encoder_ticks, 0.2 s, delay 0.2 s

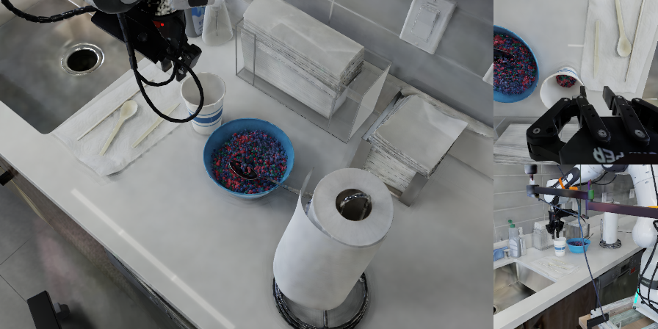R joints 9 23 10 -104 -5 128 -1, 616 196 148, 0 0 -100, -35 94 0, 35. Camera 417 -410 825, 27 44 -85, 86 -51 1
2147,2313,2159,868,1994,3502,2041,35

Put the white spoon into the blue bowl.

2181,2201,2210,646,1990,3613,1980,36
